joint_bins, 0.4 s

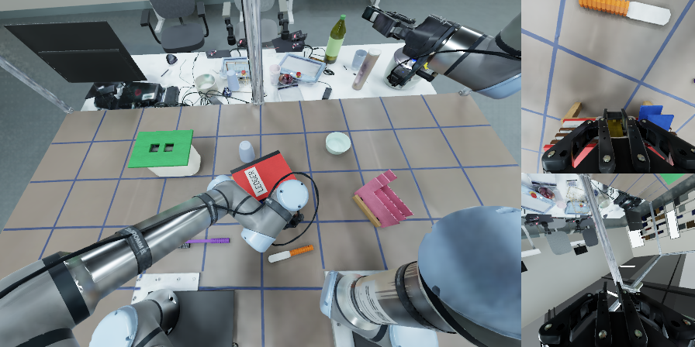R joints 64 -77 67 6 23 21, 705 -298 568, 77 64 2, -62 73 30, 22. L joints -132 -110 -109 -45 103 115, 382 -63 92, 22 10 -97, -42 91 0, 31. Camera 181 -34 810, 42 3 -91, -2 -100 -5

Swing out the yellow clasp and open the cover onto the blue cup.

128 128 128 128 128 128 64 122 140 135 107 129 121 0
